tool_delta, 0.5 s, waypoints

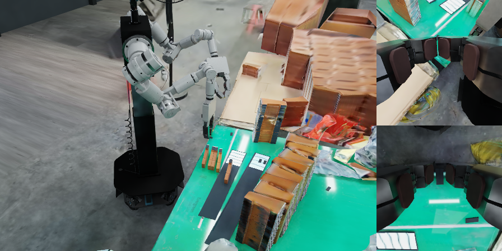R 131 1301 1782, 0 100 0, 40 0 92, 33. L 239 1116 1962, 21 75 -62, -92 -7 -39, 13. Base. Camera 1313, 0 56 83, 100 0 0

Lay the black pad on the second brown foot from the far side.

R508499500500500497501 L500500500500500500499 B500500500
